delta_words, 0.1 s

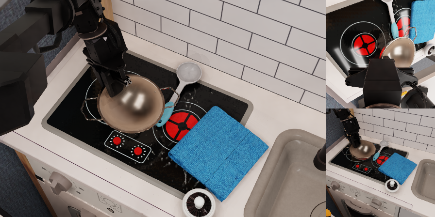R -72 538 386, 25 92 -29, 63 -38 -68, 7. Camera 595, 0 84 55, 100 0 0

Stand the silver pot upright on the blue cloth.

R right 44 down 1 near 15 tipnear 3 cw 1 close 7
